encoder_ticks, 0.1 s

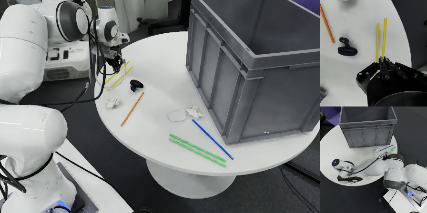R joints 43 56 -8 -74 7 129 16, 587 450 48, 0 -1 -100, -31 95 -1, 6. Camera 1 -480 773, 52 52 -68, 70 -71 -1
2539,2683,1955,1209,2128,3513,2231,6

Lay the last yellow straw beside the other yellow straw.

2533,2720,1962,1240,2132,3521,2231,6
